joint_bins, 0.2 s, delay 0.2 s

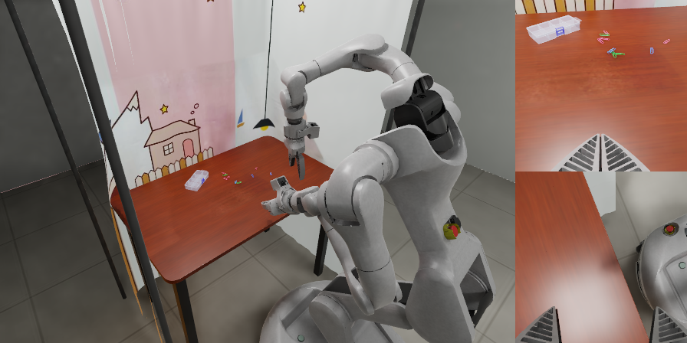R joints 65 -30 -119 -103 -73 79 2, 438 -161 176, 0 -14 -99, -91 42 -6, 87. L joints 79 -4 31 -142 12 64 11, 452 14 83, 77 -16 -61, -20 -98 0, 0. Base. Camera -246 719 923, 60 -57 -56, -69 -72 0

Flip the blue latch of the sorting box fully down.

128 128 128 128 128 128 128 189 128 128 128 128 128 128 128 0 136 128 129
